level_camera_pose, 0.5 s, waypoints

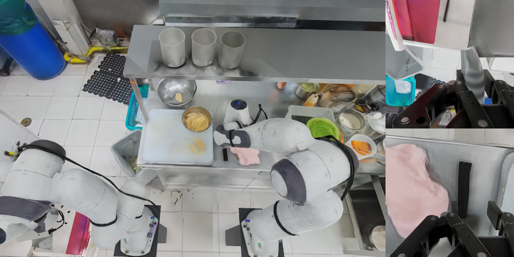R 192 1117 480, 0 99 -10, -100 -1 -5, 45. L -718 1182 177, -9 89 45, -98 -1 -17, 29. Camera 1218, 1 89 46, 100 -1 0
R548779370500599490400499495045 L320795294491589545402499483029

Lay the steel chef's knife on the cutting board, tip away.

R547797368500599489400500495045 L321823295497589545401503487000
